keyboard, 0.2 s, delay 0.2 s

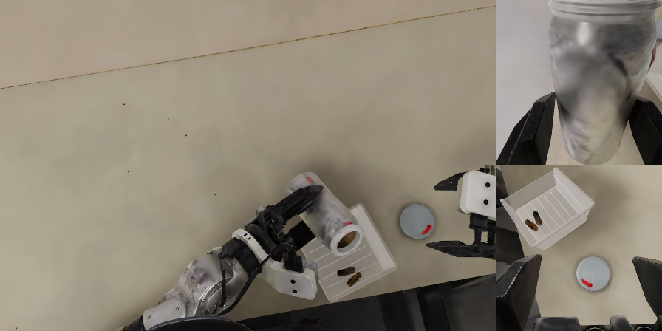R 242 872 186, -70 71 11, 17 1 99, 71. L 87 862 196, 77 17 61, 16 89 -44, 50. Camera 981, 0 96 28, 100 0 0

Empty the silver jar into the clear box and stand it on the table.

L> a14 f3 w6 k6 q1 l5 x42
